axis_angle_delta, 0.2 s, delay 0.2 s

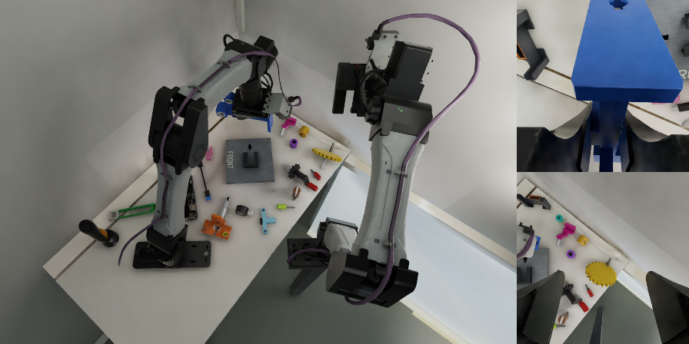R 274 -245 304, 84 1 -54, 0 -100 -2, 87. L 387 17 112, 12 -9 -99, -96 25 -14, 24. Camera -192 -8 837, 47 -2 -88, -2 -100 1

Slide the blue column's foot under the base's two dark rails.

right position: 0.0 0.0 0.0
left position: -2.4 0.1 1.3; rotation: 0.65 -0.71 -0.28 23.2; gripper: 1.0
